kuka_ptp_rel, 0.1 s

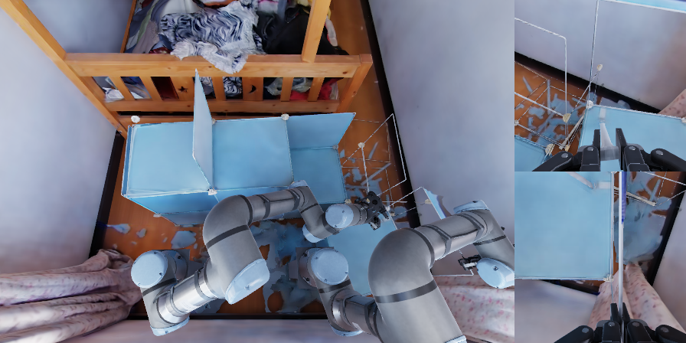R joints -164 -93 -112 -66 90 -89, 6 -798 797, 0 1 -100, 26 -96 -1, 5. L joints -155 -133 -88 -3 82 -4, 200 -536 748, 18 -71 -68, -92 -37 15, 19. Camera -31 -54 1786, 37 -1 -93, -2 -100 0

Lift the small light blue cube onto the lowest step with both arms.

R: GRIP(0.0)
L: PTP_REL {A1 -0.03, A2 0.07, A3 -0.15, A4 0.08, A5 0.02, A6 -0.02}
L: GRIP(0.1)
